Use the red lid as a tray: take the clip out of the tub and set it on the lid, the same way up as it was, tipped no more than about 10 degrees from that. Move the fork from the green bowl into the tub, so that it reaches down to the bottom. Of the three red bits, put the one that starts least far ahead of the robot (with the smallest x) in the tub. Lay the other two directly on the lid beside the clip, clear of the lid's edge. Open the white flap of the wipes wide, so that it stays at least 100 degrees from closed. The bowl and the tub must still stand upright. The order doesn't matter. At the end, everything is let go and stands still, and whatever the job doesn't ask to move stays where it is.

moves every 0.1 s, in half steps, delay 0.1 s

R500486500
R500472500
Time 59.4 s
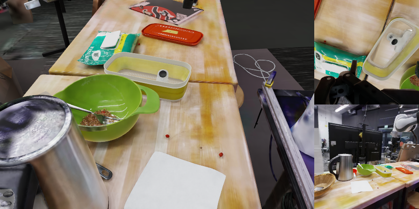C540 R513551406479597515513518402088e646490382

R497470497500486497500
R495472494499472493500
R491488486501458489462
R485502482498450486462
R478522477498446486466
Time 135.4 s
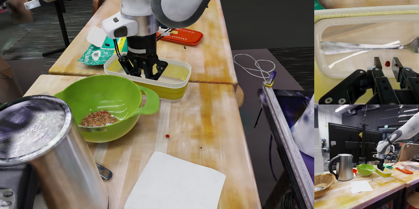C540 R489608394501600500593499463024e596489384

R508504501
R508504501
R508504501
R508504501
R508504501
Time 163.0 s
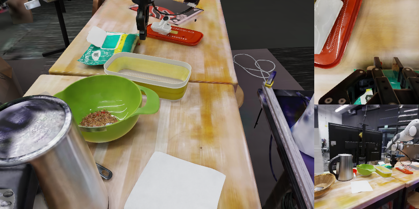C540 R486601463497600498489498401024e578498394

R490528506504500505500
R490526506504500505500
R488526505504500505500
R487524506505500506500
R487524506504500507500
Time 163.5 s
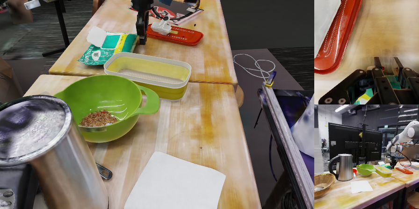C540 R485606463498600499489499401024e576500394

R487524506502500506500
R488518505502500506500
R488514505502500506500
R490508506502500506500
R490508506502500506500
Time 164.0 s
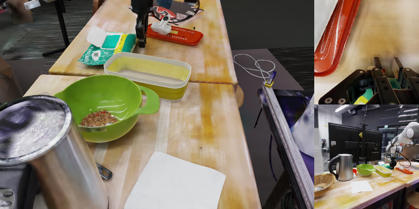C540 R485608463498600499489499401024e574501393

R490508506502500506500
R490508506502500506500
R490508506502500506500
R491508505
R500500500500500500500
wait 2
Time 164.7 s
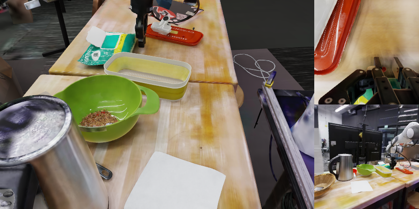C540 R484608463497600499490499401024e574501394

hold
R498500501
R494500502
R494502502
R491504502
R491504502
R491504502
R491504502
R491504502
R494504502
R494504502
R498504501
R500504500
R500504500
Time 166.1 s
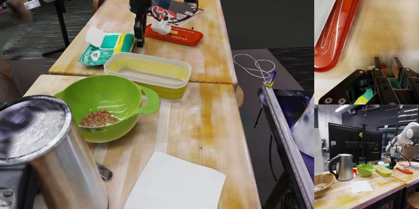C540 R483608464496600500490499401024e574501394

R500504500
R500504500
R502504499
R503504500
R503504500
R503504500
R503504500
R503504500499500498476
R503502500499500498476
R503502497499500498479
R503502495499500498489
R504502492499500498494
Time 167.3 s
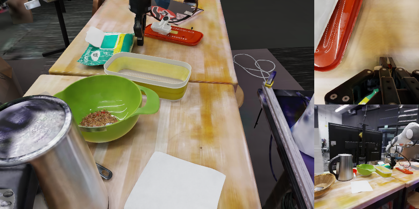C540 R483608465496600500489499401007e573502394

R504502492499500498494
R504502492499500498494
R504502492
R504502492
R504502492
R504502492
R504502492
R504502492
R504502492
R504502492
R505502493
R505502493
R506486492
R509468492
R521442498499488498493
R534418506500476500493
R556406520501466502494
R581402534503462503493
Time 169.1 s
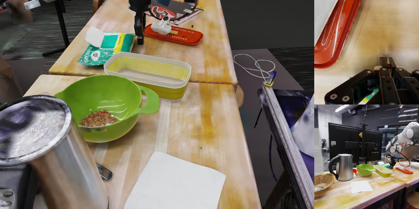C540 R483605463498600498495498400007e575501394

R589412537503466503493
R602430537501468502493
R609444533501470502493
R611456532501470502494
R614464532500470503494
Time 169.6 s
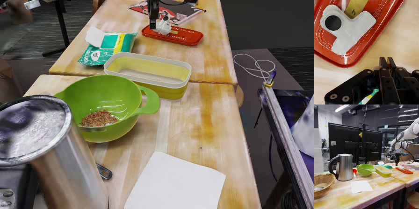C540 R496594471497600498515499401007e585495396

R616468533500468503493
R615472531500468503493
R612484531501464504494
R608496529501460504493
R592500522501464504494
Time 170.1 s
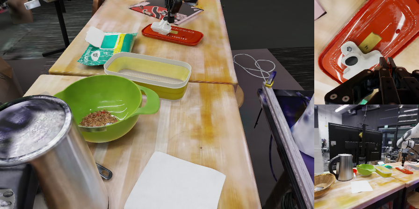C540 R513592478498600497533498406007e594491398

R572516517504466505493
R553524513505466506493
R540530513505468506494
R530520511505476506493
R520516512505482506493
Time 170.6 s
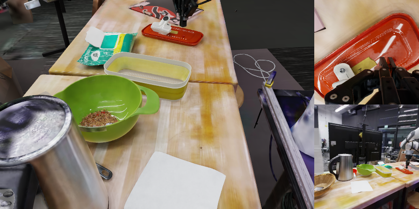C540 R523598481499600494551496414007e598490399

R513514512506486508493
R509516511506490508493
R508514512506492508493
R505514512505494506493
R505512512505496506494
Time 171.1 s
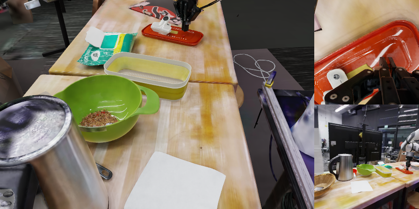C540 R525602481499600495558496418007e598491400

R502514512505498506493
R502512512504498507493
R502506512504500507494
R502500512505500509493
R502496512506500508517
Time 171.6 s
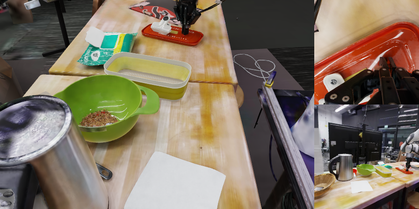C540 R525605481500600495558496419007e596491400

R502496512505500506517
R503496510504500507516
R503496510504500507508
R503496510504500507500
R503496510505498506500
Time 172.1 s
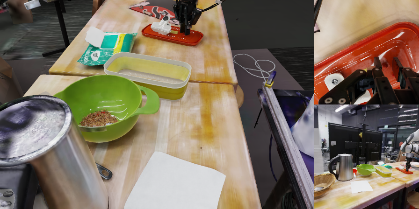C540 R525605481499600495558496419024e596491400

R503496510505498506500
R504496507504498505500
R504496505502500506500
R504496505
R504496505
R504496505
R504496505
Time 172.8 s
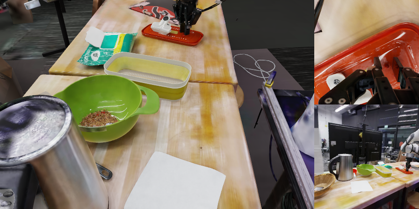C540 R525605482498600496558498419024e596491400

R505496503
R506496498
R505496496
R505496496
R505496496
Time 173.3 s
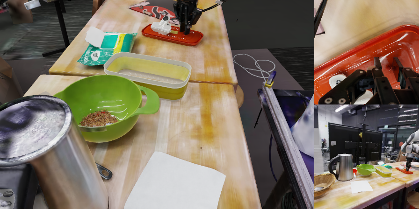C540 R525605483497600497558500419024e597491400

R505496496
R505496496
R505496496
R502496496
R500496497
R499496498
R497496500
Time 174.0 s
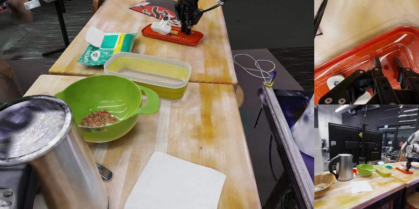C540 R526605482496600496558499419024e598491400

R497496500
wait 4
R498484501
R498466501
R503440503
R507416505
R511394504500500494540
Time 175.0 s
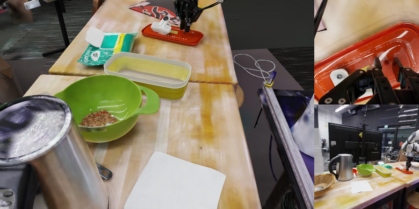C540 R525601482494600497559501419024e600490399

R513380502499502493540
R513378502499504493540
R513380502499506493540
R511398504499506493540
R510412502501506492535
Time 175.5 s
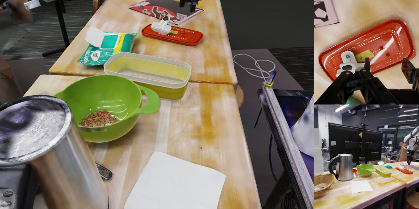C540 R525581483493600497561502420058e609488398

R508444504501506492526
R507468502501506489518
R506486500501506489510
R506494500501506489500
R506496500501506489500
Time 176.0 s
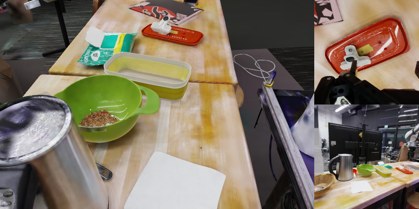C540 R526572483492600496560502420088e612487398

R506496500501504489500
R504496502501504489500
R504496502502504490500
R504494502502504490500
R505494503502506490500
R504494502501506492500
R504494502501506492500
R504494502501506492500
R504494502501506492500
R504494502501506492500
R503496503501504492500
R500496503502502493500
R498500504
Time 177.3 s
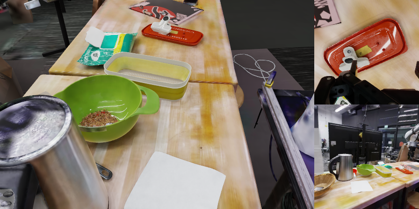C540 R527572483494600496559501419088e612487398

R500502506
R500504506
R500504506
R498504504
R498504504
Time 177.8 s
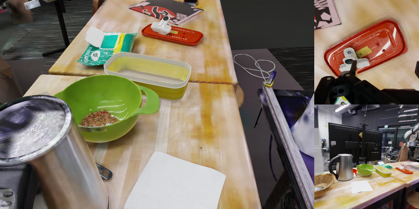C540 R527572483495600497559500419088e611487398

done
